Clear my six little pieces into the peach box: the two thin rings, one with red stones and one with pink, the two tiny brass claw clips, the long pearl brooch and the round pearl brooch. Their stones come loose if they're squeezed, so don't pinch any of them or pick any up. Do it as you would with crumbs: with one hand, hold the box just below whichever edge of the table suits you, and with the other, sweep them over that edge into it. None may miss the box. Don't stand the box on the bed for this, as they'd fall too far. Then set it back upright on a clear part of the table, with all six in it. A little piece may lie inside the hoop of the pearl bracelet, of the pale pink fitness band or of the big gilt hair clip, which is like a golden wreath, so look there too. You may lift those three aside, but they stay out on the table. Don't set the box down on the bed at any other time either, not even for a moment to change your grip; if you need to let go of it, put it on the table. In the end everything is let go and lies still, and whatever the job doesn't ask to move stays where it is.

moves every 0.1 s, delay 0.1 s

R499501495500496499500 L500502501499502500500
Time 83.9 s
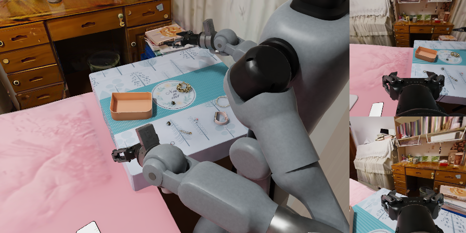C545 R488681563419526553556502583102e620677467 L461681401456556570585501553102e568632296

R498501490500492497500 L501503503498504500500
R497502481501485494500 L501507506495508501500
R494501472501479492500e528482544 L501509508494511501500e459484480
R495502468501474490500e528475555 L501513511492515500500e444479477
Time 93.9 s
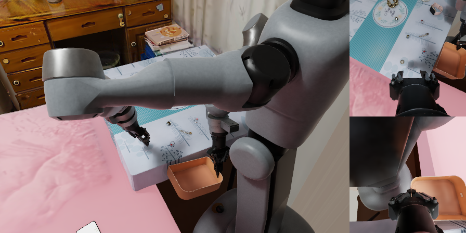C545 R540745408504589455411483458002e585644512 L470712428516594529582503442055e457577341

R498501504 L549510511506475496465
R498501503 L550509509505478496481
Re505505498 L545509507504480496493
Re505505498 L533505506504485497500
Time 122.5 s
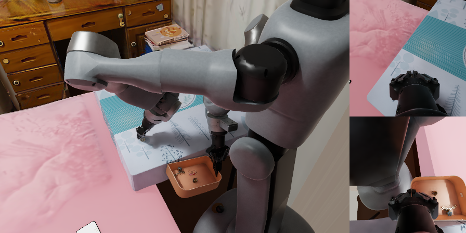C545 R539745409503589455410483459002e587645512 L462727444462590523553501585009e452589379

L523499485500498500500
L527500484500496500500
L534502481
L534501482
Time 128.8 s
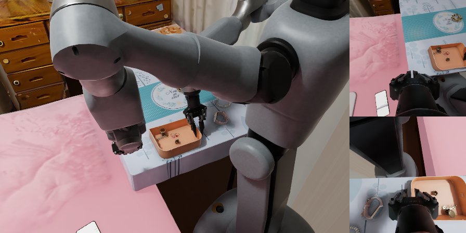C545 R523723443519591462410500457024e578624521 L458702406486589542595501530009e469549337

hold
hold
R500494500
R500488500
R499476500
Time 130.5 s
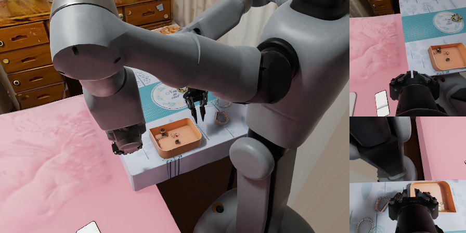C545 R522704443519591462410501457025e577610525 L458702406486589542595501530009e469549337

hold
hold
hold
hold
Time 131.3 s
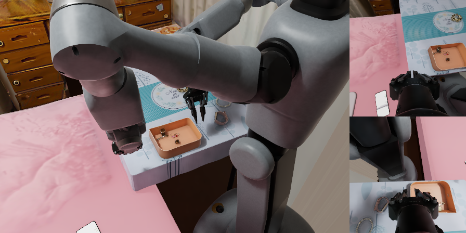C545 R522703443519591462410500457025e577610525 L458702406486589542595501530009e469549337

hold
hold
hold
hold
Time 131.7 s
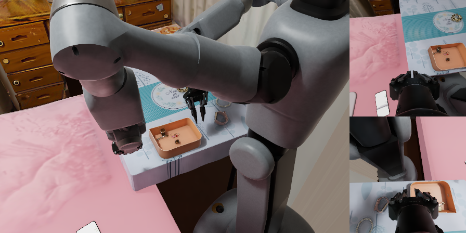C545 R522703443519591462410500457025e577610525 L458702406486589542595501530009e469549337

done
